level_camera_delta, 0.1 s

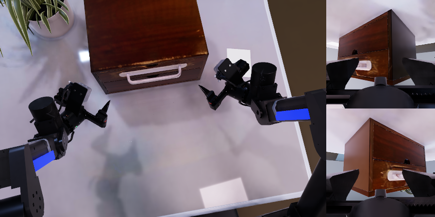R 151 763 301, -65 50 57, -66 0 -75, 90. L -210 763 237, 43 51 75, -87 0 50, 90. Camera 917, 0 97 25, 100 0 0

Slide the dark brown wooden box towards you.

R495501511500500500500 L503504509499502499500
